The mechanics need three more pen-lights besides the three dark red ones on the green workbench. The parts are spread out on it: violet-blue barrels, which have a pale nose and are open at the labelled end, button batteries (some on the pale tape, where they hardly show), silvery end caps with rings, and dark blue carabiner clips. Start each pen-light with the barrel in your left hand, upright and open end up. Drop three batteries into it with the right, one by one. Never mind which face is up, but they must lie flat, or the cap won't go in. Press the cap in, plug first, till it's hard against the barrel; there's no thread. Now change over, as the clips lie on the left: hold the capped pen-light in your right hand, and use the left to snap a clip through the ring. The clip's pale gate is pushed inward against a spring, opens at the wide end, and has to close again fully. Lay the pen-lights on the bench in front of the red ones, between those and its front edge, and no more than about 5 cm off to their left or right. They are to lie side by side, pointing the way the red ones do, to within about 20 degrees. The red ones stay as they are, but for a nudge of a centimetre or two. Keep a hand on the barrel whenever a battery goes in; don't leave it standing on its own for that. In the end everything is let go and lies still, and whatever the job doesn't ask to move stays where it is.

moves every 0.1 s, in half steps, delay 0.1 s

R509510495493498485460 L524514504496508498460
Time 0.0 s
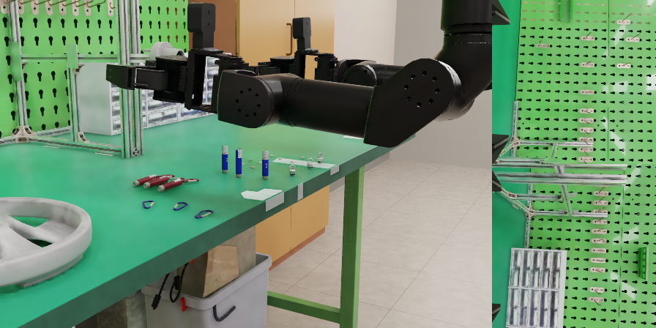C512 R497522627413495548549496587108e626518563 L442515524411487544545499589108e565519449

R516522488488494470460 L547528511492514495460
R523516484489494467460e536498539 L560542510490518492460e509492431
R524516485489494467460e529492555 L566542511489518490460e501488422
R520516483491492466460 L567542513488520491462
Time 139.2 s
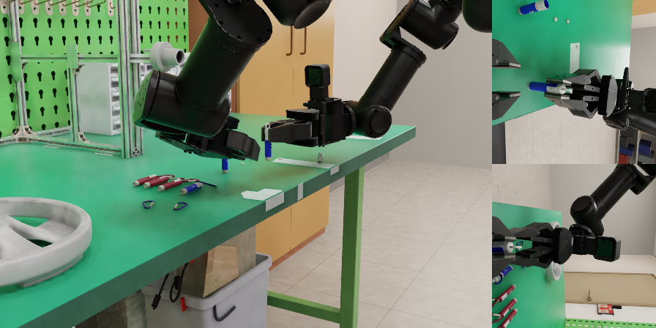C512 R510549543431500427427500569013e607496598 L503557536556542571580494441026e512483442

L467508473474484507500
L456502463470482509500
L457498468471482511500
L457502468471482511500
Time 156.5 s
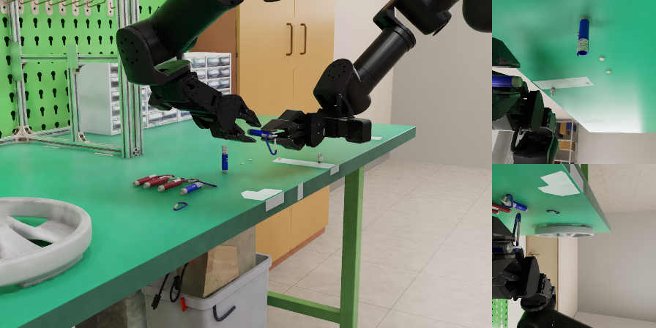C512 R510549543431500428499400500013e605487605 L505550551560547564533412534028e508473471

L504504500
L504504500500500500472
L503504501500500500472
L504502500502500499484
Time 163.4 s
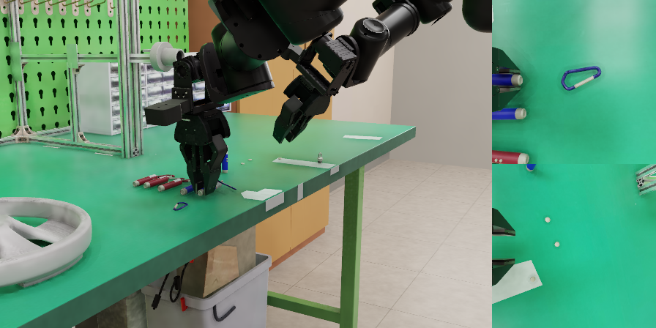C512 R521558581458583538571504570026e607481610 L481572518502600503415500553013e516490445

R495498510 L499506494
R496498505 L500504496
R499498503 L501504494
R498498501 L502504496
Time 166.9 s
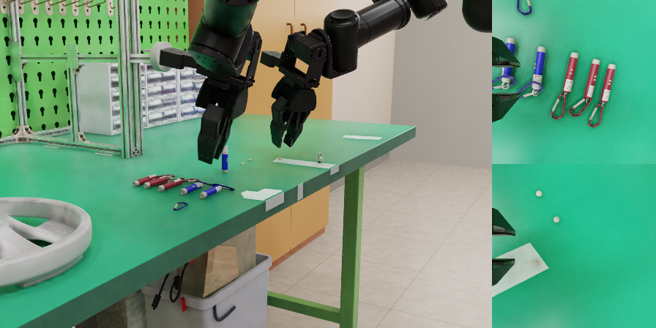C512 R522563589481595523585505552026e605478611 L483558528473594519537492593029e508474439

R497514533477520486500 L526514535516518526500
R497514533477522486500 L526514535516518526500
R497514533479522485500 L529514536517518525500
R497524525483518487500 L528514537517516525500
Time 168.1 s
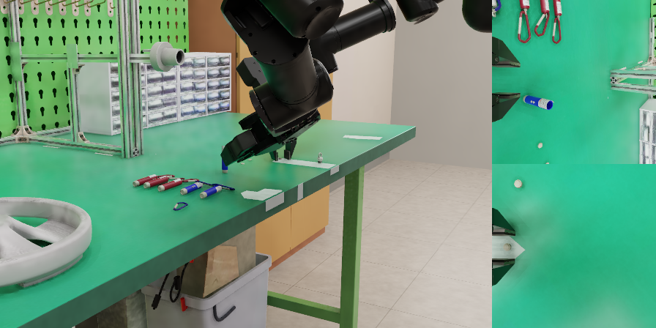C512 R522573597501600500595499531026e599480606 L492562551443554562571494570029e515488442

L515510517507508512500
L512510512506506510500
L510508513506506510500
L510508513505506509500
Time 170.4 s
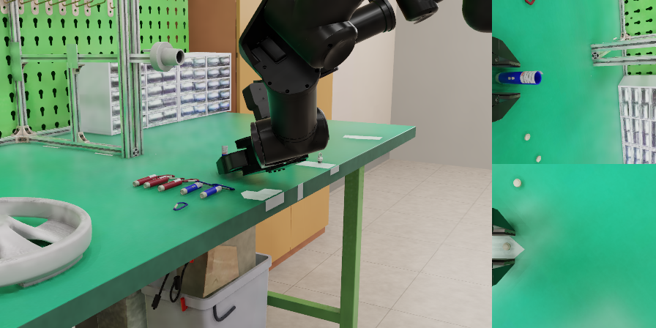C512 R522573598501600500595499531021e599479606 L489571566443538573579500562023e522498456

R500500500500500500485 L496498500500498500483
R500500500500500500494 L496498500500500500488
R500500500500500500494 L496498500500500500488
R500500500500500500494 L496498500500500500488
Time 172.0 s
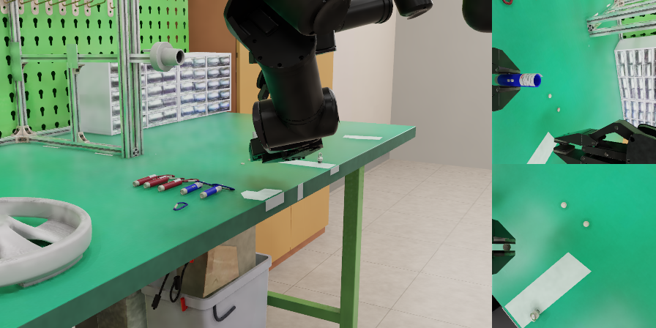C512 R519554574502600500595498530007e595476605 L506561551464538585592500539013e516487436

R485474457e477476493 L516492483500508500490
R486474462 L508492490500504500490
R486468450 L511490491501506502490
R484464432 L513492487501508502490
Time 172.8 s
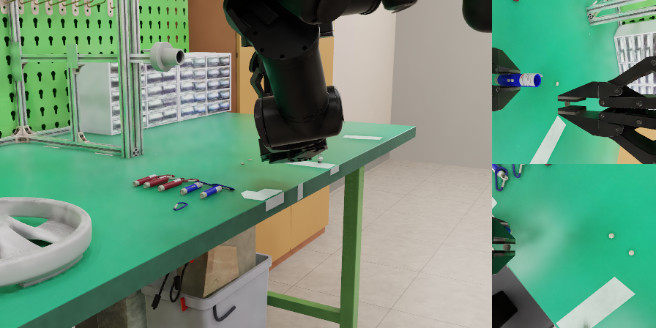C512 R514545552501600500595499531007e584473597 L511560545471538588595500532013e516484430

R489494479 L499496503
R491498477
R493500476
R495502480
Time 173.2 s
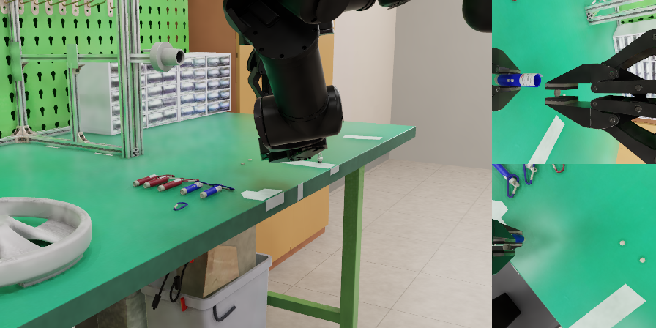C512 R513544547501600500595499531007e581472594 L511559546471537588595500531013e516484430

R494502483
R495500484
R495500484
R495502484
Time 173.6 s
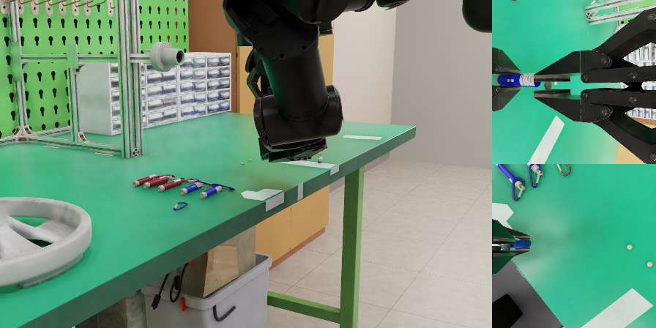C512 R512544544501600500595499531007e580472592 L511559546471537588595500531013e516484430

R497500488
R499500494
hold
hold
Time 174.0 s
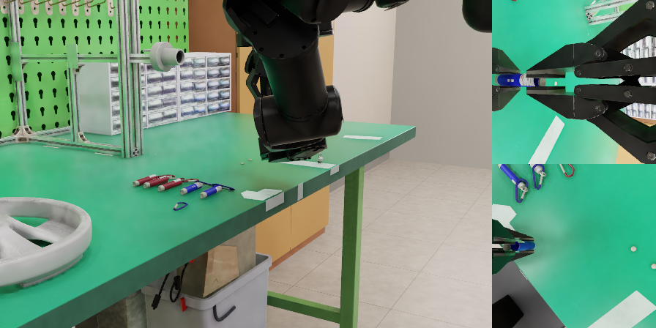C512 R512545542501600500595499531007e579472591 L511559546471537588595500531013e516484430

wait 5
R497504502
R498510504
R499510506
R500508504
R500506504
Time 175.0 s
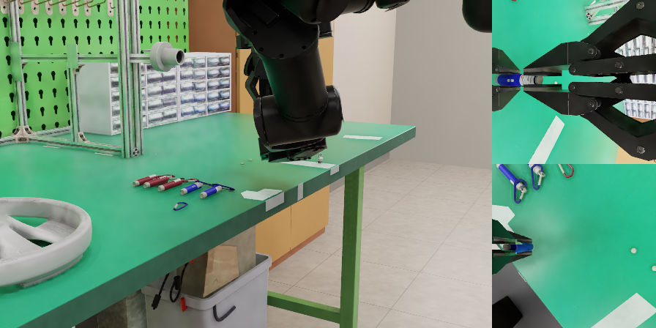C512 R511546543501600500595500531007e579473590 L511559546471537588595500531013e516484430

R501504502
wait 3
R502502503
R500502504
R500500504
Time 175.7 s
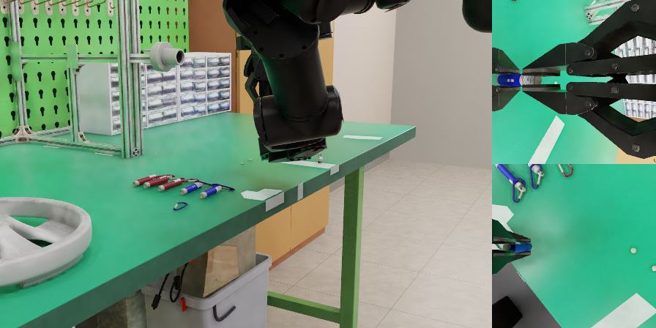C512 R511546543501600500595499531007e579473590 L511559546471537588595500531013e516484430

R500500504
hold
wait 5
R500500500500500500514
R500500500500498500509
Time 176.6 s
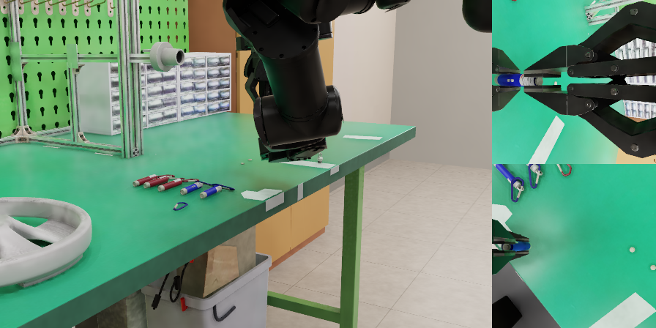C512 R511546543501600500595499531008e579473590 L511559546471537588595500531013e516484430

R500500500500498500506
hold
hold
hold
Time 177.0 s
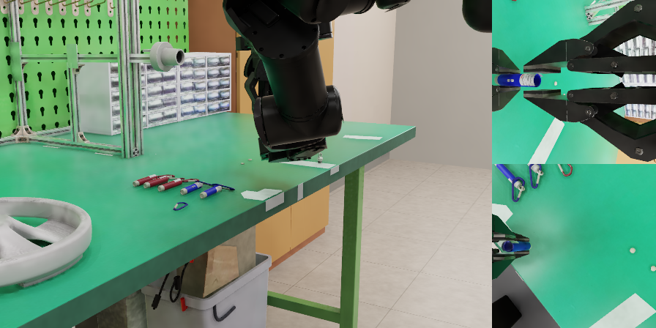C512 R511546543501600500595499532015e579473591 L511559546471537588595500531013e516484430

R498492523500504500509
R494486544500506500509
R489494563500506500506
R489504570500508500500
R490510572500510500500
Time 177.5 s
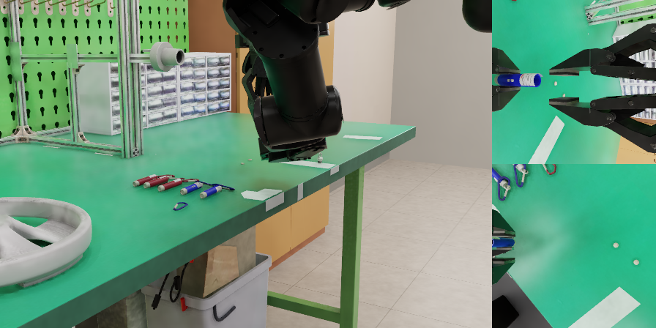C512 R510546552501600500596499529023e581472594 L511559546471537588595500531013e516484430

R489520566500508500500
R489530563500506500500
R493534561500506500500
R494536560500506500500
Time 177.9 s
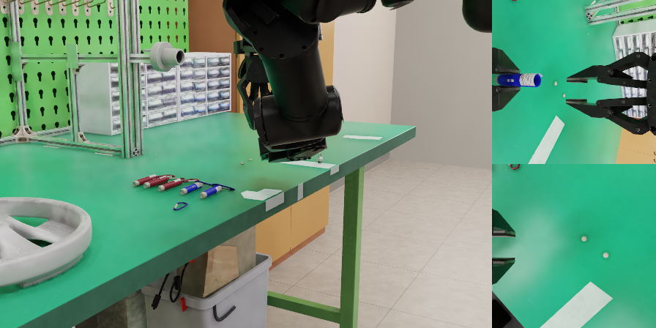C512 R508550566500600500597500524024e584472597 L511559546471537588595500531013e516484430

R496538561499506498500
R496538559499506498500
R496538561500508500500e507524493
R496540561500508500500e504526488
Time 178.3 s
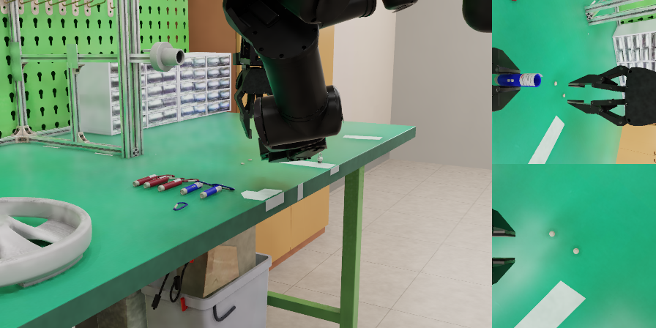C512 R506556576500600500598500521024e585473598 L511559546471537588595500531013e516484430

R498538550498508497500
R496534543
R493528535498504501500
R496526531
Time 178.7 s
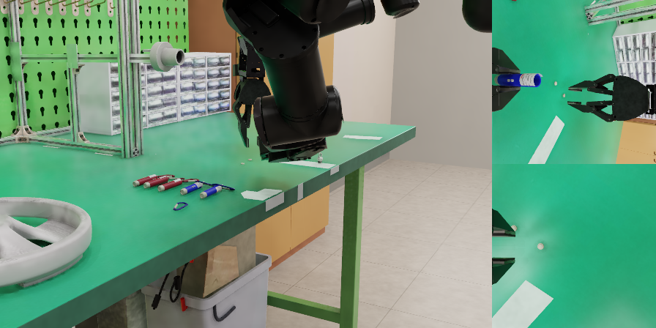C512 R505564589500600500599500517024e585476596 L511559546471537588595500531013e516484430

R499518517
R498518508
R498520504
R500520504e494516478
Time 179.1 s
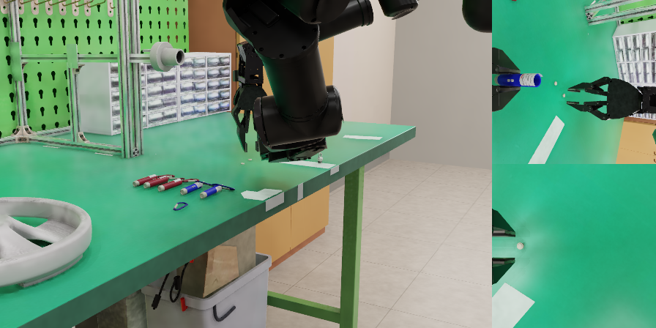C512 R504568594500600500599500515024e583477593 L511559546471537588595500531013e516484430

R500518500499502498500e495516480
R501516494
R499514494
R499514494
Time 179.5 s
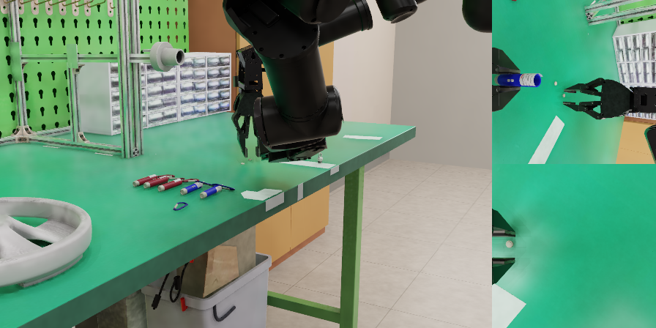C512 R504571596501600500599499514024e582479590 L511559546471537588595500531013e516484430

R500516493
R501512494
R501506494
R499502494
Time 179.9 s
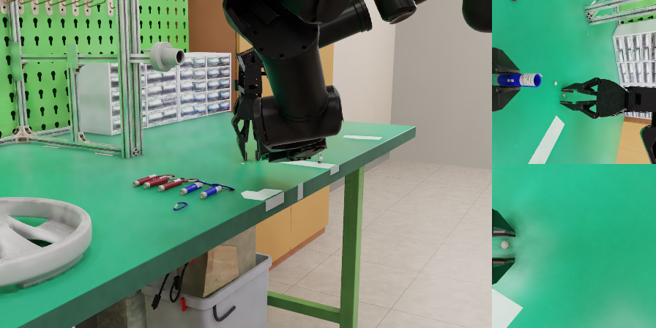C512 R504573596501600500599500514024e581480588 L511559546471537588595500531013e516484430

R499502494
R500502496
R500500496
R500500496
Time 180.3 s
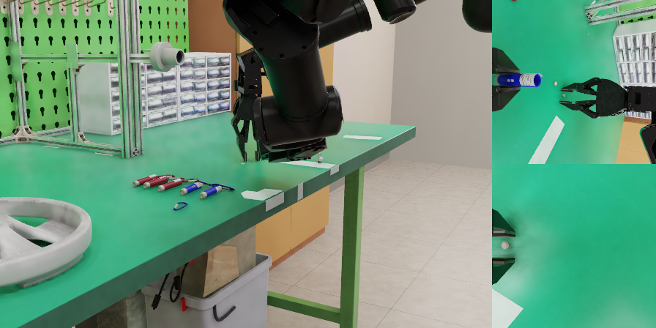C512 R504573595501600500599499514024e581480587 L511559546471537588595500531013e516484430

hold
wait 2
R500502500
hold
hold
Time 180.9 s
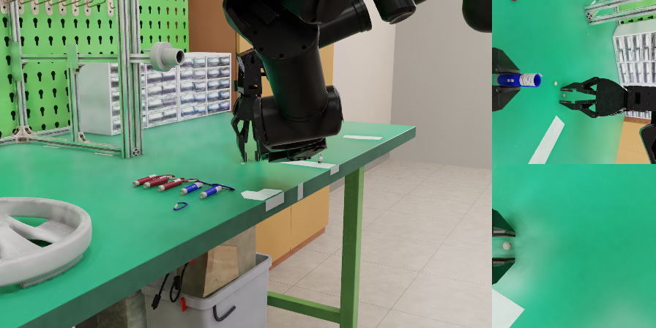C512 R504573595501600499599499514024e581480587 L511559546471537588595500531013e516484430

hold
R500502500500500500476
R500502500500500500476
R503502501500500500487
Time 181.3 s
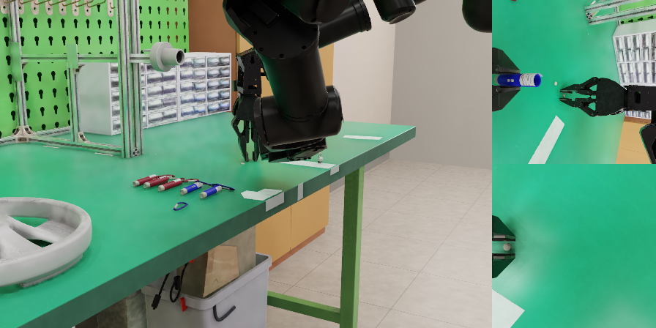C512 R504573595500600499599500514011e580480587 L511559546471537588595500531013e516484430

R503502501500500500493
R503502501500500500493
R503502501502500499493
R503474498
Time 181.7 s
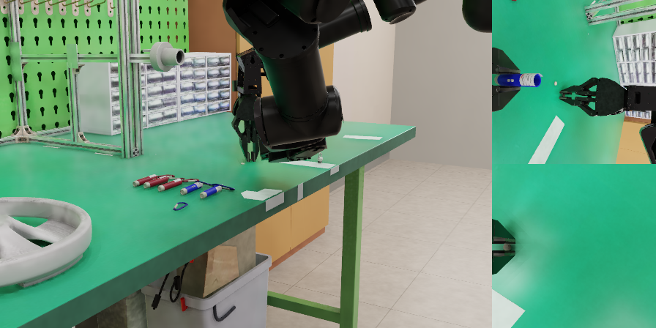C512 R504573595500600499599500515007e581480588 L511559546471537588595500531013e516484430

R503448493
R500432462499494503493
R501428433499490503493
R504442422498488504493
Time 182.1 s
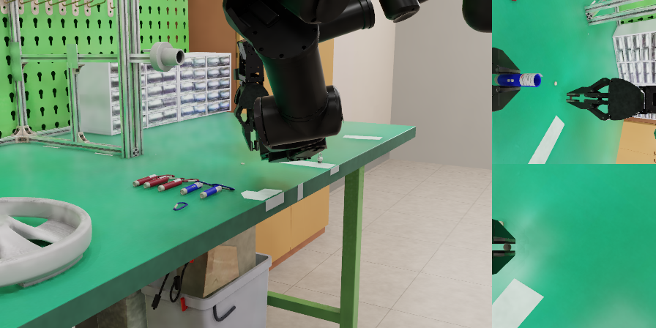C512 R506564589502600500599498516007e585479594 L511559546471537588595500531013e516484430

R502452435498490504493
R505460443499492503493
R504460441501492502493
R504458439501492502493
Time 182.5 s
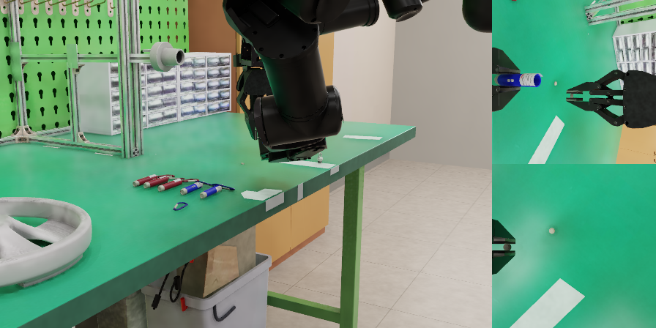C512 R507556575501600500597499523007e587478597 L511559546471537588595500531013e516484430

R503458440499492503493
R504460434499492503493e484474501
R504462434501492502493e480470498
R499462442502490503493
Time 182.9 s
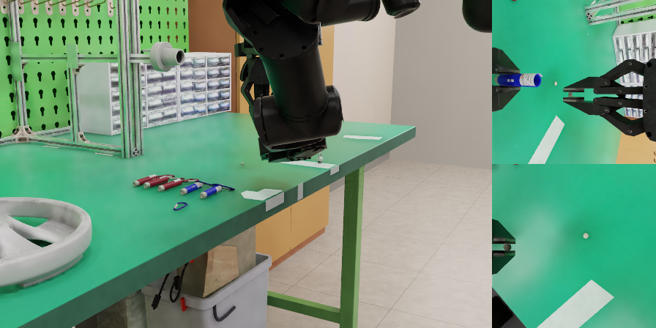C512 R509549563501600499596499527007e586476597 L511559546471537588595500531013e516484430

R502472442501494502493
R505484447
R504488453498496501493
R502492468e485480495
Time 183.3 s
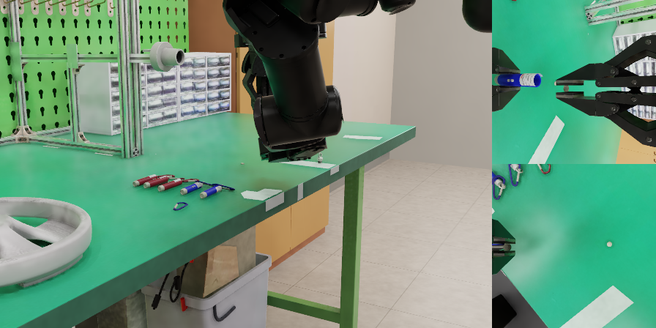C512 R510545552501600500595499531007e583474594 L511559546471537588595500531013e516484430

R501496476e485478495
R497492480
R500496477
R500498481
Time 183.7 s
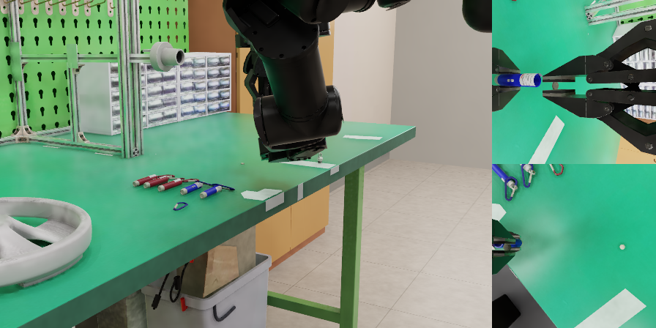C512 R511545547501600500595499531007e581472593 L511559546471537588595500531013e516484430

R501498483
R500498488
R500502488
R499506491
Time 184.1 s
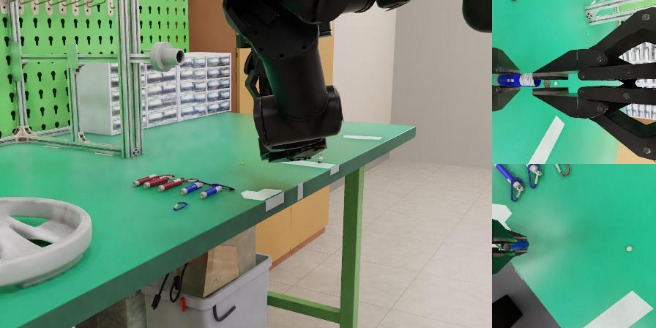C512 R511545544501600500595499531007e580473592 L511559546471537588595500531013e516484430

R499508491
R498504497
hold
R497496499
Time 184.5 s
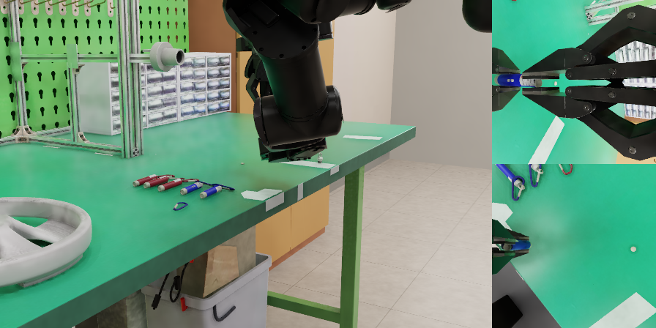C512 R512547543501600500595499531007e580473591 L511559546471537588595500531013e516484430

R496496498
R496496498
R499496498
hold
hold
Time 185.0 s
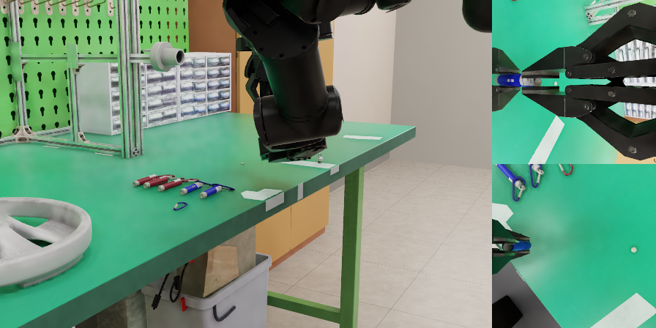C512 R512547543501600499595499531007e580473591 L511559546471537588595500531013e516484430

hold
hold
R497500502
R497498502
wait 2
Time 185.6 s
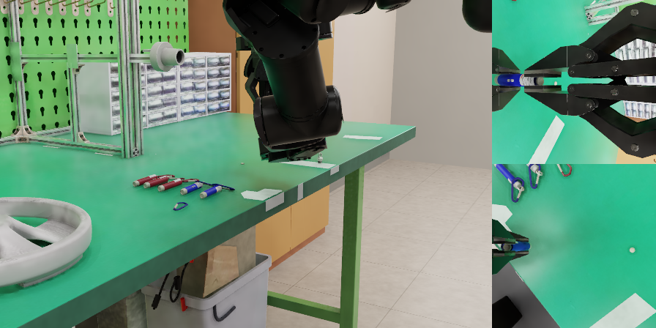C512 R511546543501600500595500531007e579473591 L511559546471537588595500531013e516484430

hold
hold
R501500497
R501502494
R501502494
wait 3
R502502499500500500514
R500500500500500500508
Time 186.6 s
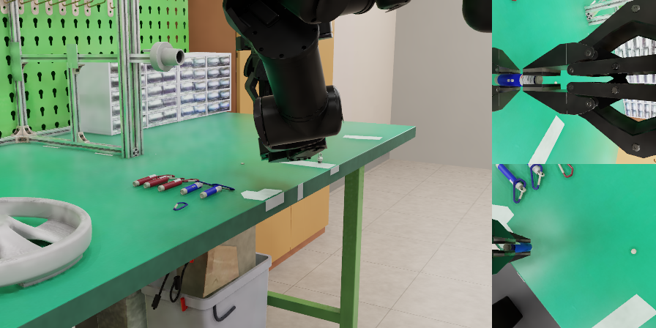C512 R511546543500600499595500531008e579473590 L511559546471537588595500531013e516484430

R500500500500500500506
hold
hold
hold
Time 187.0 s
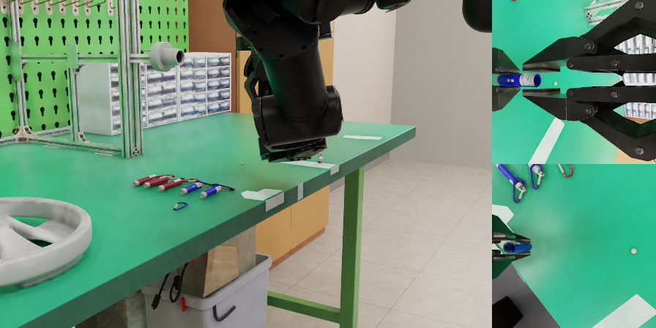C512 R511546543500600499595500531015e579473591 L511559546471537588595500531013e516484430

R494494525500504500509
R487486548500510500509
R479494569503514501506
R480508574502514499500
R481516573500516500500
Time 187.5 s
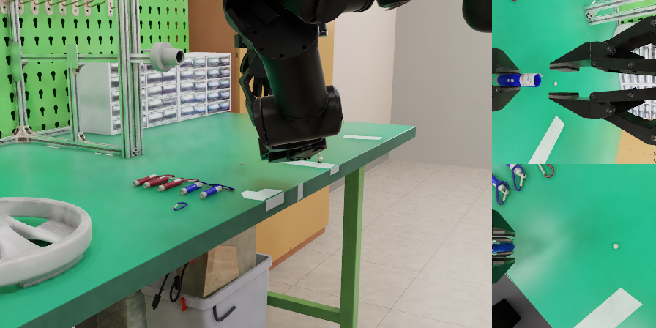C512 R509546552501600500597499526023e581472593 L511559546471537588595500531013e516484430

R482528570500516500500
R486540561500514500500
R487544559500514500500
R487546559499514498500
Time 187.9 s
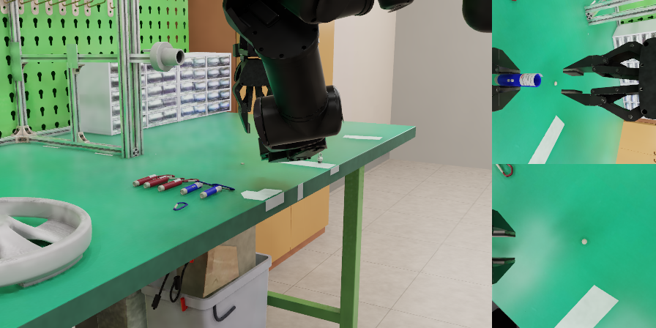C512 R505552565500600500599500516023e582474594 L511559546471537588595500531013e516484430

R487546559499514498500
R488544552500512500500e500526481
R489540547500510500500e500526477
R491540536497510499500
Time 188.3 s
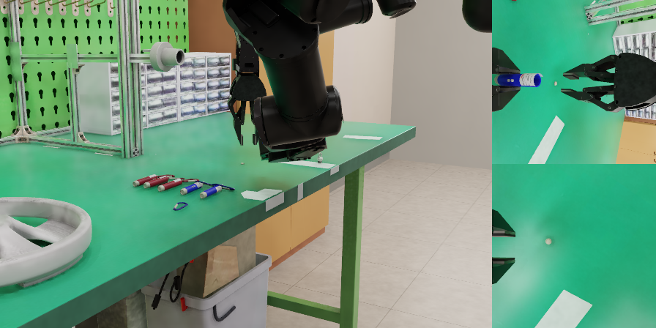C512 R502561577500600501600500508023e582477591 L511559546471537588595500531013e516484430

R491532531499510498500
R495518519499506498500
R495518510
R496520509498502501500
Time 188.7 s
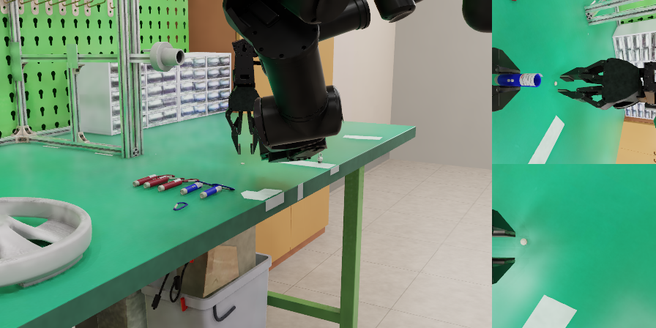C512 R500567582501600500600499503023e580479587 L511559546471537588595500531013e516484430

R498520508
R500518507500502500500
R499514503
R501514502
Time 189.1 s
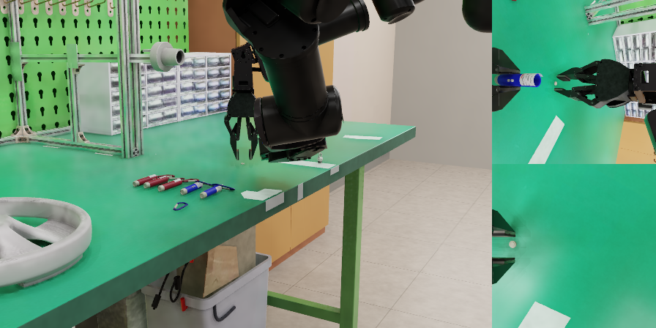C512 R500570584500600500600500501023e579480584 L511559546471537588595500531013e516484430

R500514500
R500516500e497512480
R502512499e499512484
R505506492
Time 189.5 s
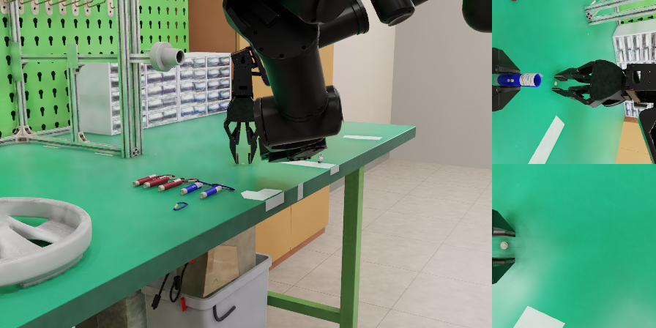C512 R500573585500600501600500502023e578481582 L511559546471537588595500531013e516484430

R501502497
R500500500
hold
hold
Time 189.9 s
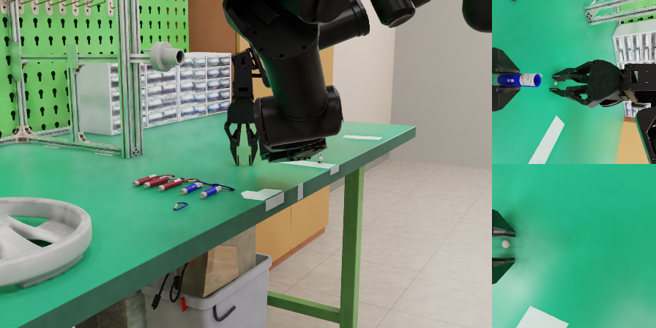C512 R500573584500600500600500501023e578482581 L511559546471537588595500531013e516484430

hold
hold
R501500502500502500477
R501500502500502500477
R500500500500500500487
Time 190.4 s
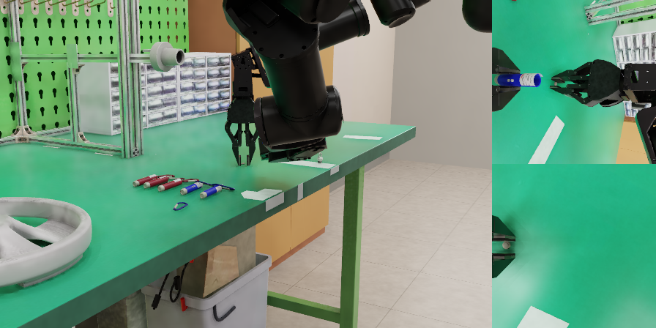C512 R500573584500600500600500501011e579482581 L511559546471537588595500531013e516484430

R500500500500500500493
R500500500500500500493
R500500500500500500493
R501472494
R504444491500498500493
R506428464499486503493
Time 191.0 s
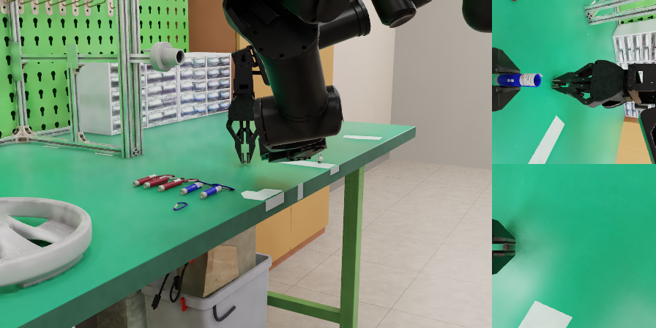C512 R501570583501600500600499501007e580481584 L511559546471537588595500531013e516484430

R513424438501478502493
R519428416500474500493
R520432415499472503493
R521436416499474503493
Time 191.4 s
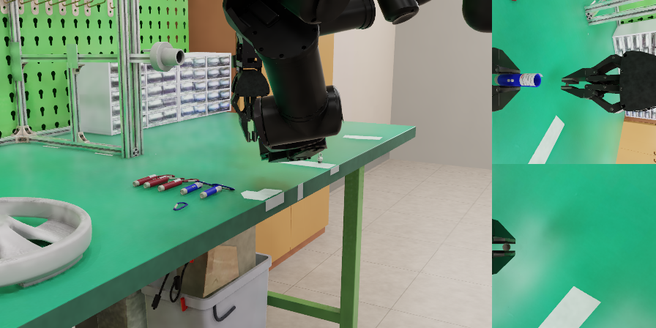C512 R504555570501600500599499516007e584479592 L511559546471537588595500531013e516484430

R522438418501476502493e488464515
R517458428501482502493e482462504
R509474450504490502493
R509488457501494502493
